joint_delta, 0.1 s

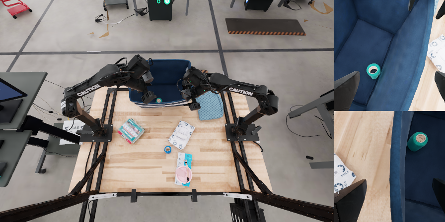R joints -23 91 84 -52 -7 -42, 145 -89 231, 9 50 -86, 93 26 26, 68. L joints 23 92 102 -64 1 0, 150 91 321, 22 -55 -81, -92 -38 0, 79. Camera -254 9 928, 42 0 -91, -1 -100 -1

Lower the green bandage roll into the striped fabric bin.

R497492508484498496501 L500500500500500500501
